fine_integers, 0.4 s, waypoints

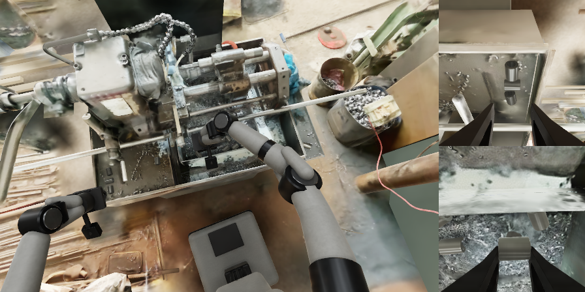R 518 -58 91, 5 9 -99, 13 99 9, 28. L 448 335 209, 28 -3 -96, 12 99 1, 35. Camera 256 -22 986, 26 -10 -96, -35 -94 0
51826,-5849,9093,1993,30833,1383,2781,44783,33487,20867,1760,28479,-138,3478

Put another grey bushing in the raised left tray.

49192,-5572,13121,1892,30728,1150,0,44797,33486,20869,1768,28480,-115,3512
